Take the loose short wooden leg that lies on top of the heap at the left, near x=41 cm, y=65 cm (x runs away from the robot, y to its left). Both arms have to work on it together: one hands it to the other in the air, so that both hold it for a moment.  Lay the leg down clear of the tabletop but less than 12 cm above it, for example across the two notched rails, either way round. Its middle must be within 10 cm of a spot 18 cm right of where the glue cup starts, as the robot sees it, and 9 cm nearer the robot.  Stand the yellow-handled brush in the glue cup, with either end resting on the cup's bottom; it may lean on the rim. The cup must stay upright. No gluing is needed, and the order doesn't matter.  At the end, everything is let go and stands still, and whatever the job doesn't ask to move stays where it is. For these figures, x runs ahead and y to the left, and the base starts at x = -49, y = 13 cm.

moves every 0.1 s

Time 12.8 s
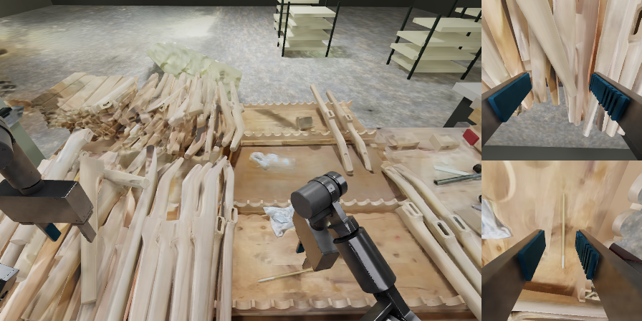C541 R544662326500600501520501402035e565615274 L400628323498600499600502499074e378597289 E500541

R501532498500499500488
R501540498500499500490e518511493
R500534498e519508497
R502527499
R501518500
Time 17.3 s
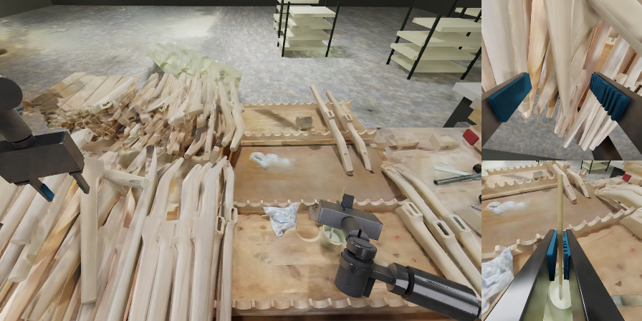C541 R579650365528557577594500465006e612614273 L387618351500600507595498531074e374578296 E500541

R499512498e496507492 L478510546502492499500
R500505499500500499525e497505495 L484512532501495500500
R499502499499499499525 L490508521501497500500
R500500500499499500507 L496504510
L499500502
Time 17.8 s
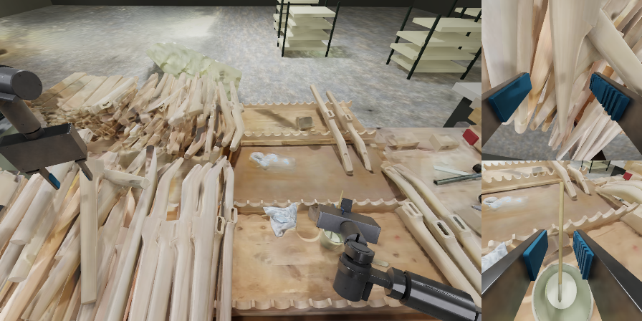C541 R579652365529557577594499466030e611616272 L381622364500600509593497538074e377572299 E500541

hold
hold
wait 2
R497490492 L502509499501500500500
R494480484 L505518498502500501500
R491467476 L505527498
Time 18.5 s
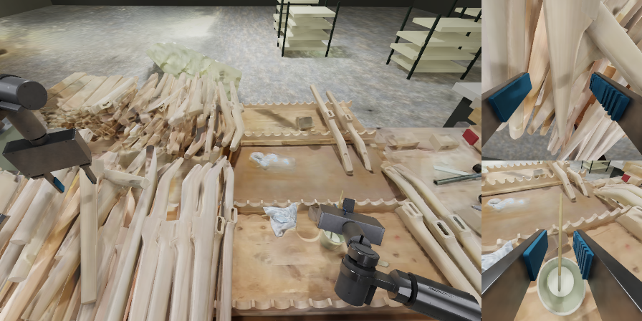C541 R578646360529558577594499466030e610616272 L383627363499599510593497537074e376576298 E500541

R489457469 L505533500501501501500
R490454472501501500521 L503530501
R491453476501501500521e477500510 L501525501
R492457481500500500521e475499510 L500520501
R493462484500500501516 L500516501
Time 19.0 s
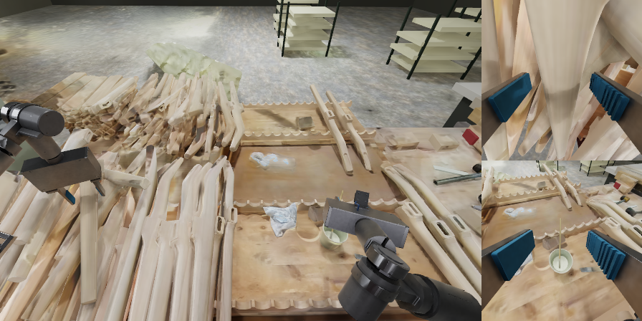C541 R573622346529557577594498465065e602615276 L383641364499599512593497537074e376584296 E500541

R495473488500500501511 L500508501500500500460
R496482493500500501507 L500502500500500500460
R498491496 L501500500500500500460
R499497499 L500500500500500500460
L499500500500500500460
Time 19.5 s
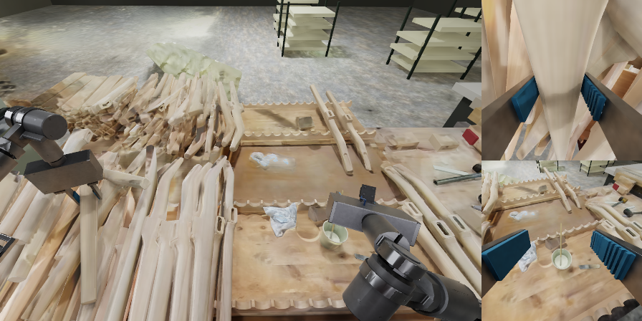C541 R572616343529557577594499465074e597613280 L384642364499599511593497537048e377584296 E500541

L499500500500500500460
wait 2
L500488500
L501476500
L503459497
L505447493
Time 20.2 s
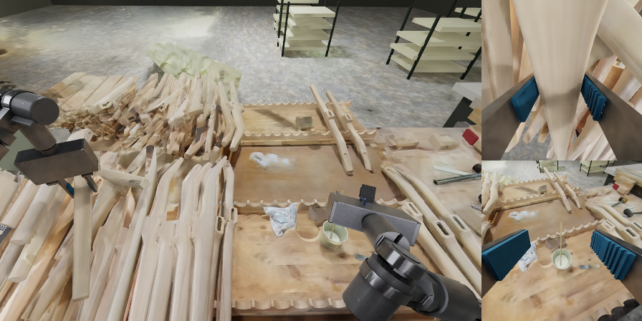C541 R572616343529557577594499465074e597613280 L384630363498599511593498536048e378580298 E500541

L517447493501498498490
L528450493501497497490
Re496504496 L546470496500496494490
Re496505495 L559489499500493492490
R491498499500495498500 L563496500500493492490
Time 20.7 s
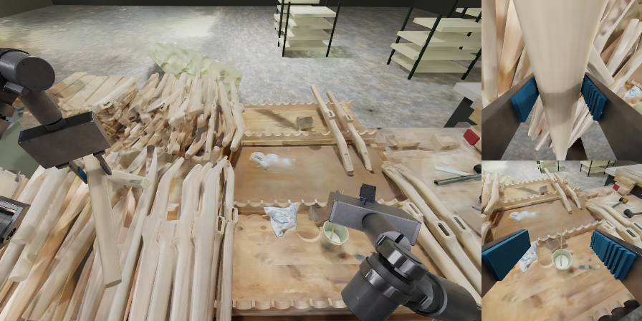C541 R571615343528557577594499467074e595614280 L407613360507599511588489546048e387574302 E500541

R482495498499489495500 L563499500501493492490
R470491497498483493500 L563500500501493492490e538512505
R461487496498478492500 L563500500500493492490e540510504
R457486496498475491500e486496506 L563502499500493492490
R455486495498474490500e483495505 L563504499500494492490
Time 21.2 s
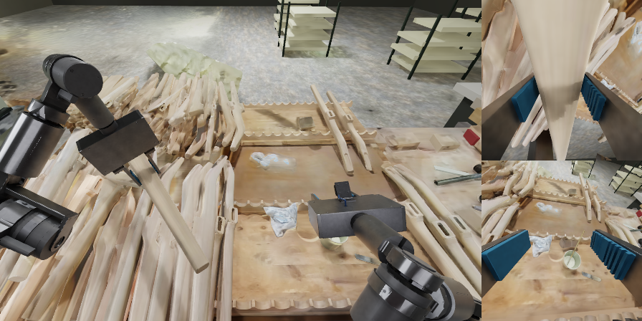C541 R552610342506558581598482505074e591611283 L441614360520597514578476558048e406579305 E500541

R454486494498475491500 L563506499500494492490
R454485495498474491500 L562507498500494493490
R454485495498474491500 L562510497500494494490
R454485495498474490500e482484512 L562512497501495494490
R451487495498475490500e481482512 L557511497501496495490e519502497
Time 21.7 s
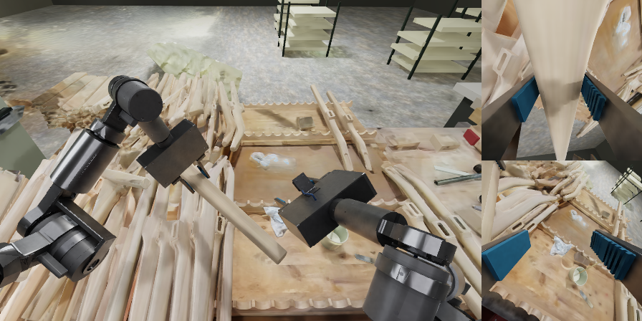C541 R526602339478563574578466552074e583603290 L474619359530594518567466567048e423583302 E500541

R447490495498476492500 L552511497500496495490e514497498
R449500500499483494500 L537509498500498497490
R451509504499492497500 L526505498500498498490
R463510503499496499500e489487505 L512502499
R476508502e496489506 L503500500e489493505
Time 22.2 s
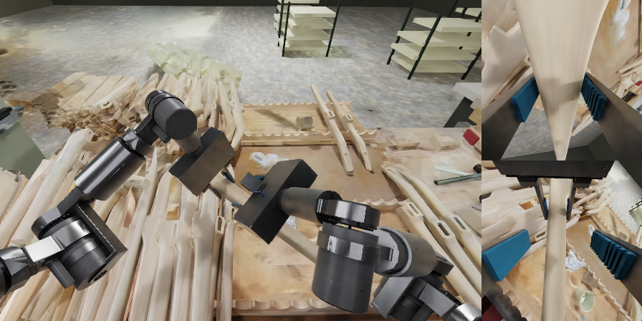C541 R502604339467567567562462569074e575596294 L489622358533592519562464569048e428583301 E500541

R490504502 Le488493506
hold
hold
hold
R500510504
R500521508
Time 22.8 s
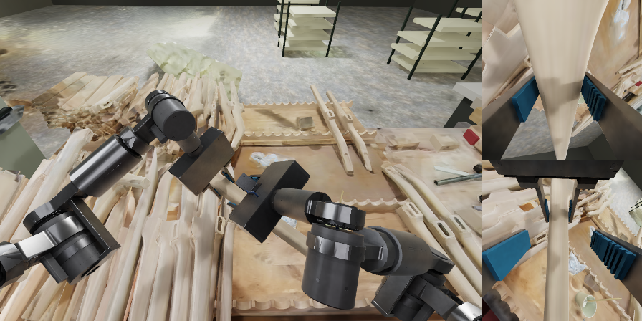C541 R500607341466566567562462569074e576596293 L489623359533593519562464569048e425581303 E500541

R501528510
R501530512
R501526510
R501521507500501500500
R501511504500501500460e507499501
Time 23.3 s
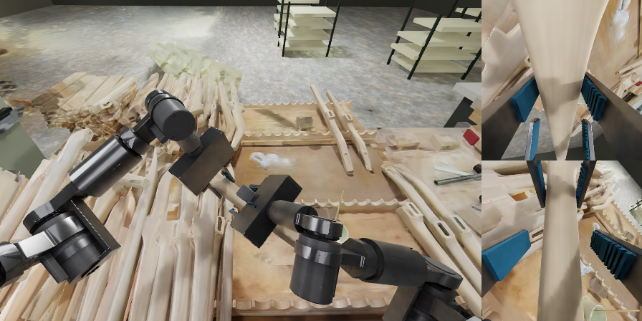C541 R501620346467567567562462568062e580602290 L489623359533593519562464569048e425581303 E500541

R501502501500500500460e505495504
R500499500500500500460
R500500500500500500460
R500500500500500500460
R500500500500500500460
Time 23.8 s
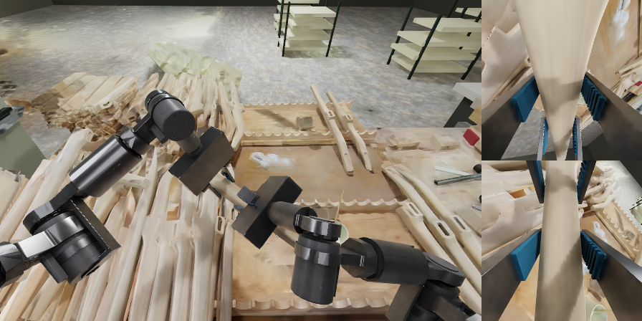C541 R501621346468567567562462568043e582601291 L489622359533593519562464569048e425581303 E500541

hold
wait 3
L500500500500500500527
L500500500500500500527
L500500500500501500518
hold
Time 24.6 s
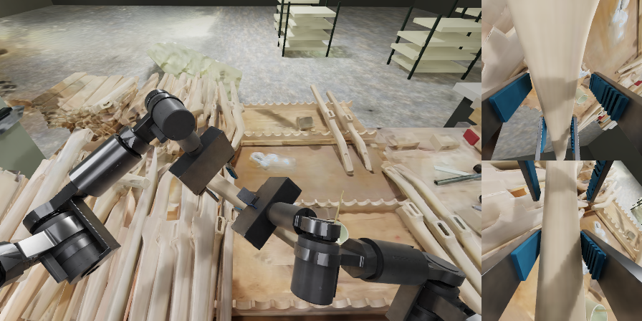C541 R501622346468567567562462568043e582601291 L489622359533592519563463569074e425581303 E500541

hold
hold
L494489499
L488478499
R513500499500503501490 L475470496501501501500
R526500498500506502490 L464466491501502503500e473486508
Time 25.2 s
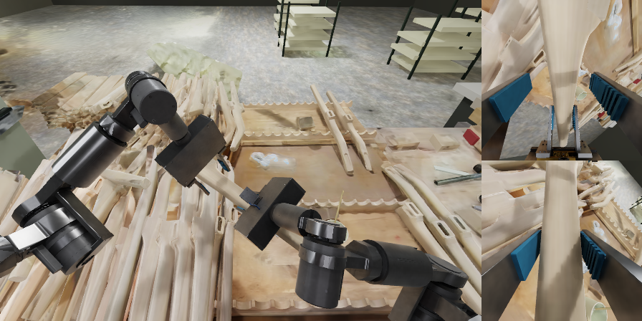C541 R505621345469566568565462567043e584603290 L482612357533593519564463568074e421578304 E500541

R543502497499510503490 L453476484501504505500e466493506
R555503495499513503490 L446486478502506507500
R561503495499514503490 L448491478502505508500
R563503495499514504490 L452492480502505507500
R564503495499515504490e530519475 L466494485502504505500
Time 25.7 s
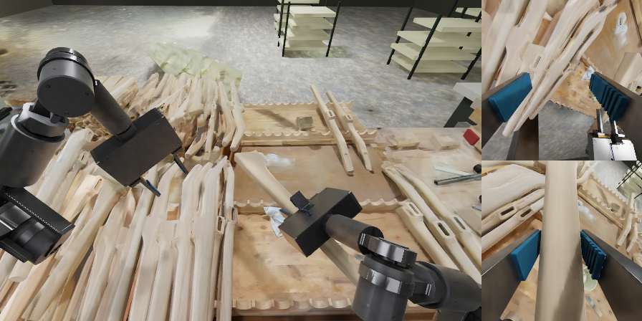C541 R535622343482566573582469549043e600610282 L456604347523595520574469560074e405578305 E500541

R564503494499515504490e527519472 L477497490501502504500e493505498
R564503494499515505490 L489499495e501505498
R564504494499514504490 L498500499
R564505494499514503490
R564507494499514504490e524513464
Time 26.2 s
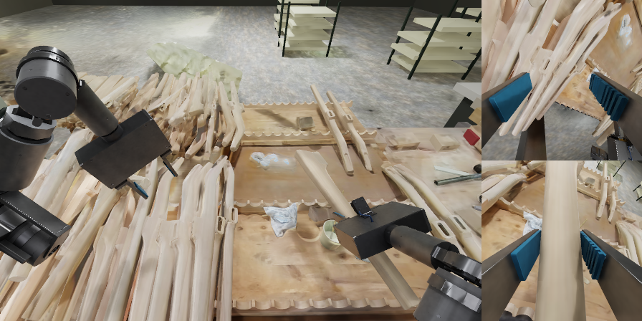C541 R570624340497566575594477525043e617616267 L451604345521596520576471559074e404579305 E500541

R562514495499513504490e524514454
R560522495499512503490
R556530496499510502490
R553536496499509502490
R545539497499507502490e517498448 Le505504499
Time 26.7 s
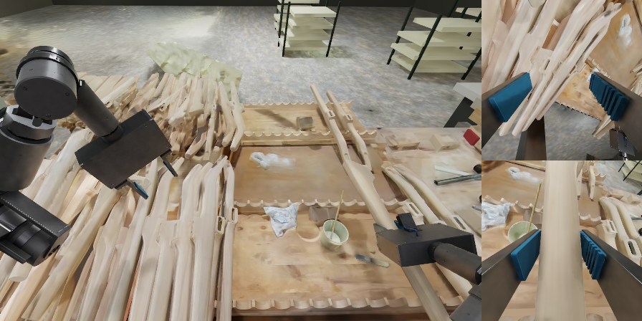C541 R600638338508567574598483506043e632618241 L451604345521596520576471559074e404579305 E500541

R538539498499505501490e509498456 Le506504499
R526530498499503501490
R518520498
R508509500
R502502500
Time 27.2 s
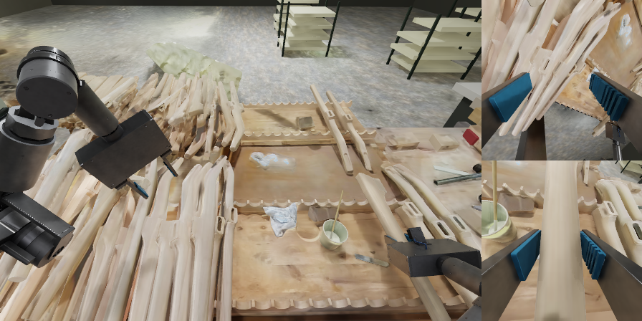C541 R611650337510568573599484502043e635617228 L451604345521596520576471559074e405580305 E500541

hold
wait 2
R504511500
R506521500
R508531499
R509537500
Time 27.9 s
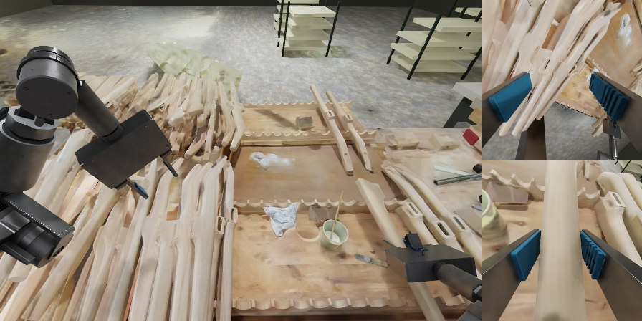C541 R614660338510567573599483502043e634617224 L451604345521596520576471559074e405580305 E500541

R506532499
R501524500
R499516500
R499511499
R500506500
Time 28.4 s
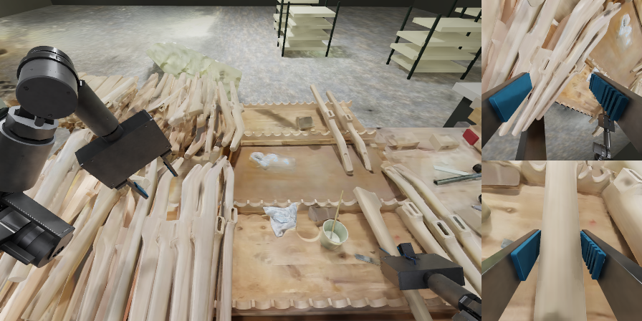C541 R614669338509567574599484501043e632619221 L451604345521596520576471559074e405580305 E500541

hold
hold
hold
R500501499499501499532
R500501499499501499532
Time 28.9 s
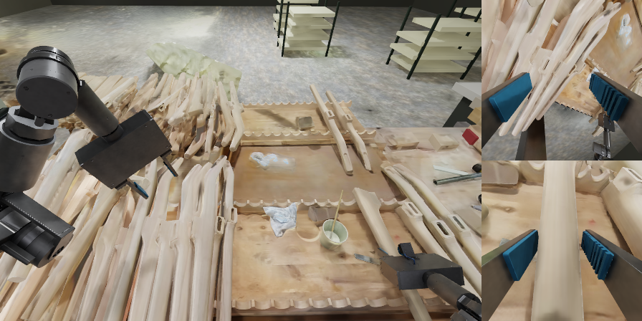C541 R615670338510567573599484501063e631619222 L451604345521596520576471559074e405580305 E500541

R500501499500500500523
hold
hold
hold
R501491498
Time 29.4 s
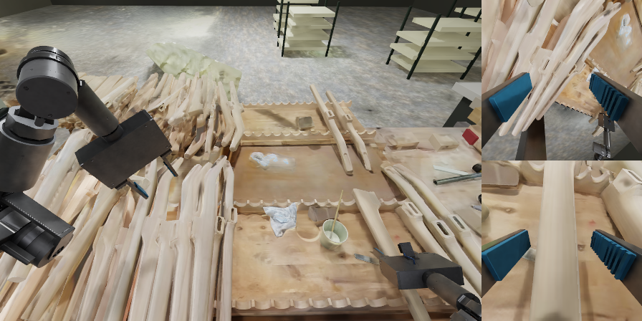C541 R614669338510567574599484501074e632619222 L451604345521596520576471559074e405580305 E500541

R502482498
R503471497
R504462495
R504460497
R503464497
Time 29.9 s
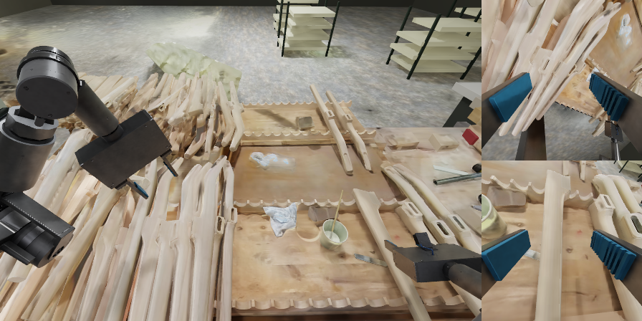C541 R616652336510567573599484501074e637615224 L451604345521596520576471559074e405580305 E500541

R503474497
R502482498
R501491499
R500498500
hold
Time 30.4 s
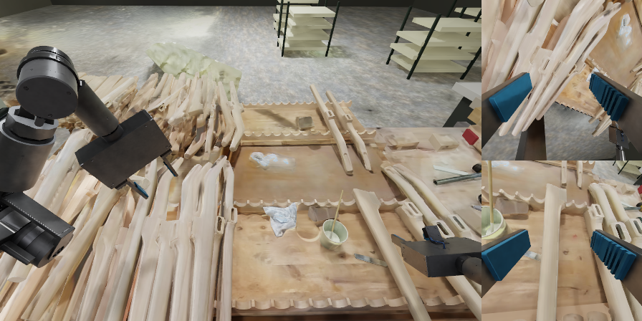C541 R616645335510567574599484501074e639613225 L451604345521596520576471559074e405580305 E500541

hold
hold
hold
hold
hold
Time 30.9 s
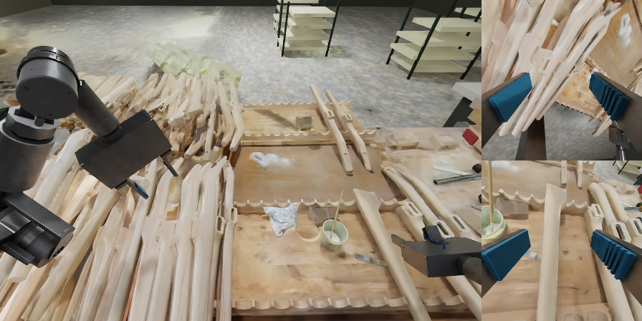C541 R616645335510567574599484501074e639613225 L451604345521596520576471559074e405580305 E500541

hold
hold
hold
hold
hold
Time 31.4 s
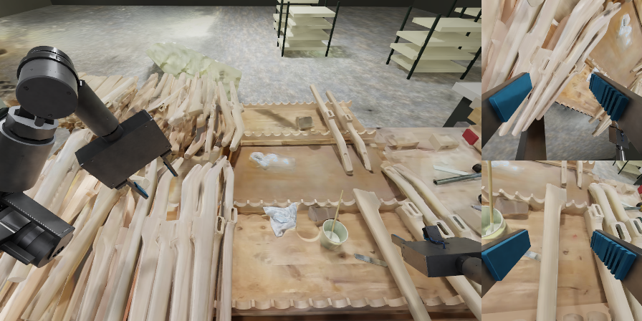C541 R616645335510567574599484501074e639613225 L451604345521596520576471559074e405580305 E500541

done
